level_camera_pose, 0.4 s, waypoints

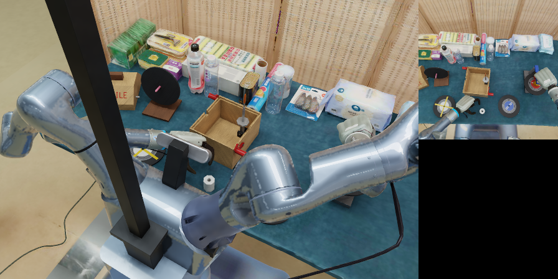R 400 767 619, 17 98 0, -4 1 100, 47, tips -20 91 124, -36 128 142, -40 79 99, -55 78 85, -68 79 71. L -23 896 660, 43 71 -56, 80 0 60, 50, tips -4 91 127, 12 130 149, 17 79 86, 33 80 75, 51 81 70. Camera 963, 0 76 65, 100 0 0
R600692405517598500496501600047t500500500i500500500m500500500r500500500l500500500 L494724415543571444580500560050t500500500i500500500m500500500r500500500l500500500

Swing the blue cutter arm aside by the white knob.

R600692405518598500496501600045 L494724414543571444580500560058
